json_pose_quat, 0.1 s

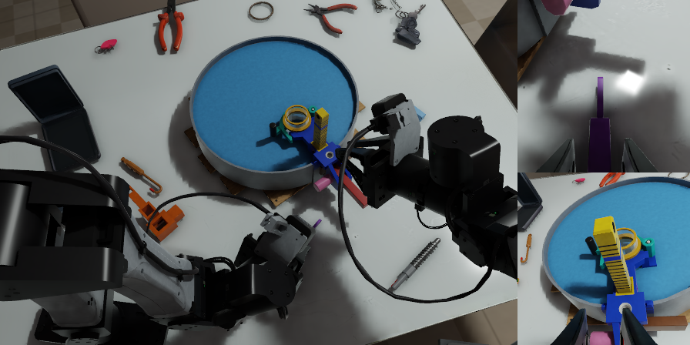R 263 -44 147, 54 74 -41, 71 -66 -25, 23. L 158 23 17, 70 -46 -55, -55 -84 0, 31. Camera -88 -1 737, 46 12 -88, 13 -99 -7
{"right": {"position": [0.263, -0.044, 0.147], "rotation": [0.312, -0.794, -0.269, -0.447], "gripper": 0.023}, "left": {"position": [0.158, 0.023, 0.017], "rotation": [0.134, 0.844, -0.253, 0.454], "gripper": 0.031}}

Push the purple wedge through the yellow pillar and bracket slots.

{"right": {"position": [0.263, -0.045, 0.147], "rotation": [0.312, -0.794, -0.269, -0.448], "gripper": 0.022}, "left": {"position": [0.158, 0.021, 0.018], "rotation": [0.135, 0.843, -0.253, 0.455]}}
